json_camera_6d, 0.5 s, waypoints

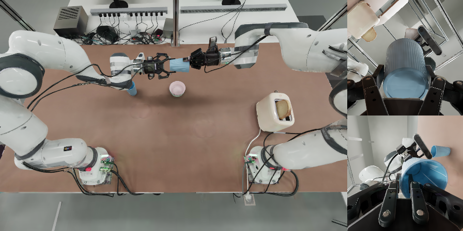R 63 -292 733, -99 7 12, 13 34 93, 15. L 6 -284 768, 100 -3 -4, -4 -95 -31, 62. Camera 932, -1 -35 -94
{"right": {"position": [0.063, -0.292, 0.733], "rotation": [-0.022, -0.936, 0.350, 0.134, 0.345, 0.929], "gripper": 0.015}, "left": {"position": [0.006, -0.284, 0.768], "rotation": [0.026, -0.307, 0.951, -0.043, -0.951, -0.306], "gripper": 0.062}}

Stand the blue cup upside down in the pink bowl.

{"right": {"position": [0.065, -0.295, 0.734], "rotation": [-0.014, -0.938, 0.347, 0.135, 0.342, 0.930], "gripper": 0.030}, "left": {"position": [0.006, -0.283, 0.770], "rotation": [0.018, -0.302, 0.953, -0.036, -0.953, -0.301], "gripper": 0.022}}
